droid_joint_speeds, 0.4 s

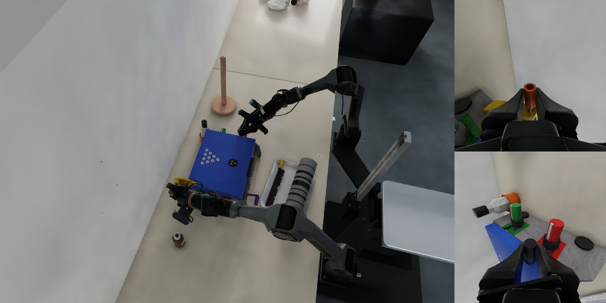R joints 9 104 -63 53 15 46, 454 -172 125, 61 31 -73, -76 0 -65, 18. L joints -7 135 -113 -41 23 -55, 642 193 142, 76 -30 -58, 60 0 80, 17. Camera 316 639 1234, 13 -52 -84, -97 -25 0

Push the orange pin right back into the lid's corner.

[0.00, 0.00, 0.00, 0.00, 0.00, 0.00, 1.00, -0.05, 0.01, -0.03, 0.10, -0.02, -0.12, 1.00]
